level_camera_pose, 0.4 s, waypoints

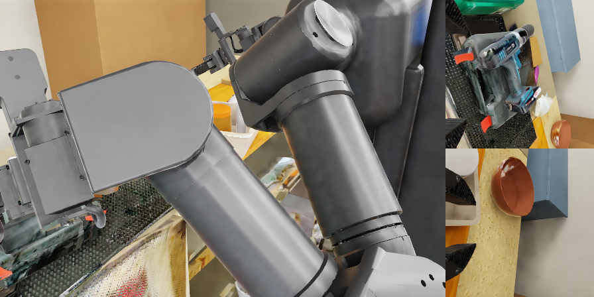R -131 417 1322, -84 50 20, 28 8 96, 53. L -258 317 475, -50 59 63, 79 2 61, 105. Camera 804, 0 45 89, 100 0 0
R467604581416550520528508596053 L436579369450559563579502561105

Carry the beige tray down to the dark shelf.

R467604581416550521528508596053 L429582405463538585590491543105
